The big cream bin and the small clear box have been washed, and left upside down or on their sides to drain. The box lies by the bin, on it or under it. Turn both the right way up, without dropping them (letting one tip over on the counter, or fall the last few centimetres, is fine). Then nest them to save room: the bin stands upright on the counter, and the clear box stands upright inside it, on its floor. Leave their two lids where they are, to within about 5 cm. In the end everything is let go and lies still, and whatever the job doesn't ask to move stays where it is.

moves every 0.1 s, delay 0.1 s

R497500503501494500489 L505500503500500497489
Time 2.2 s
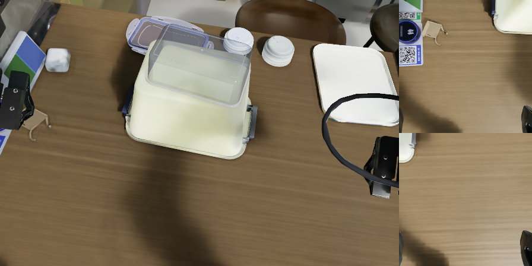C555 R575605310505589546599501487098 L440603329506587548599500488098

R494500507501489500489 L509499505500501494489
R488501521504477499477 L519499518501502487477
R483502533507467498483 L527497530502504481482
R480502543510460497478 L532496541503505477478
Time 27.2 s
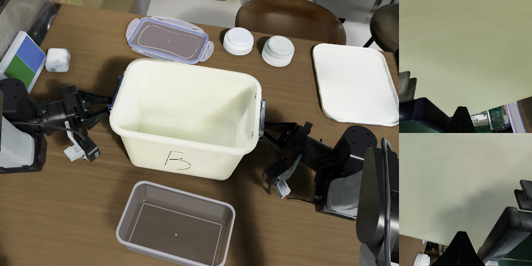C555 R545654363414501552491401487000 L468651372594499535494598519000

R517505502 L484517502495499500500
R506506503 L495517500496500500500
R499507503 L500517499497500499500
R499508504 L500517500497500499500
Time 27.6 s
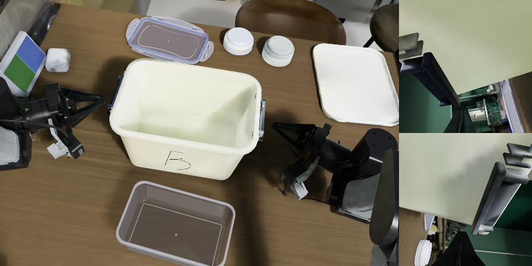C555 R550654362415500552491401486000 L464650372594499535494598520000

R500508504 L500518501494500499500
R500508505 L500520501492499499500
R499508503 L500514501496499499500
R499506502 L500508501
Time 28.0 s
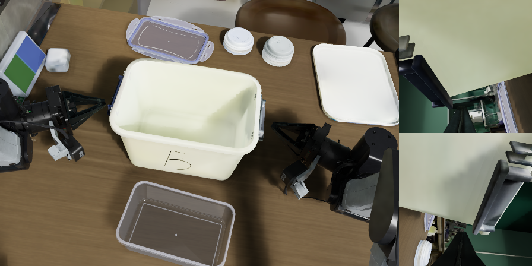C555 R550655363414500552491401487000 L464654372594500534495599516000

R499503501 L500505501
L500502501
hold
hold
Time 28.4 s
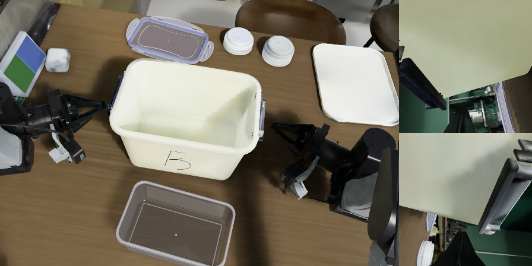C555 R550655364414500552492401487000 L464655372594499534495599516000

L495488505493496498514
L491477510487492496507
L489460515479487493506
L490442518475483491500
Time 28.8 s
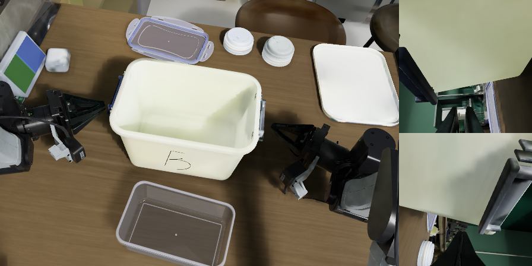C555 R550655364414500551492401487000 L463654375592502540499600497006

L495440516470482489507
L500447512467481488505
L505458507465481488507
L511463502465482488505
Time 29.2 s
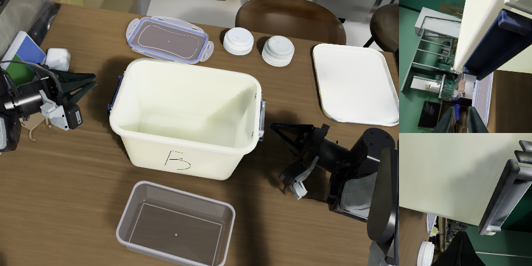C555 R550655364414500551492401487000 L460640379583510555516590460015

L516468496465482489506
L516470492465481490500
L517474485466481491506
L516475481468480492505
